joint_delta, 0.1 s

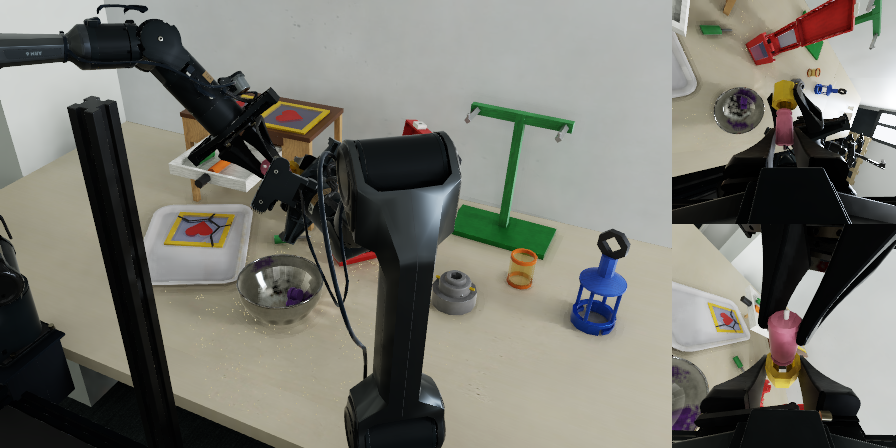R joints 41 89 -35 -16 -44 -46, 319 -4 224, 66 73 -14, 49 -28 83, 38. L joints -33 84 -73 -29 53 -42, 271 16 264, 22 -61 -76, 26 -72 64, 23. Camera -442 -448 706, 75 37 -54, 44 -90 0

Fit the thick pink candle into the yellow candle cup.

R500500500500500500462 L509508503483492527477
